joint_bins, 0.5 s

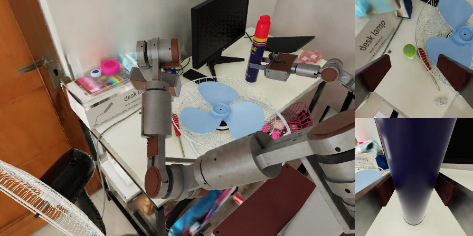R joints 98 -83 -101 -96 18 23 -9, 561 -200 123, 95 27 -18, 27 -96 -1, 53. L joints -127 -74 123 -99 -43 93 14, 610 283 168, 27 -38 -88, -82 -57 -1, 74. Camera 4 729 816, 53 -46 -71, -65 -76 0

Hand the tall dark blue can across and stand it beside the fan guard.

127 129 126 134 128 120 128 35 126 123 130 143 135 127 131 194
